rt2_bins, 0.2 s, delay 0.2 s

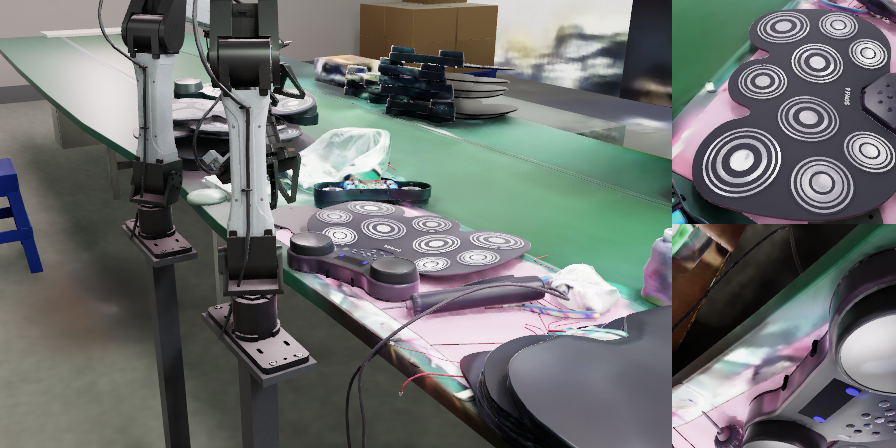R 145 -15 136, 8 -38 -92, 71 67 -21, 97. L 299 250 250, 45 -80 -41, -87 -50 1, 98. Camera -371 -1055 526, 48 80 -35, 86 -52 0

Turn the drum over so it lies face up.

0 133 129 130 133 118 122 0 128 128 128 128 128 128 1
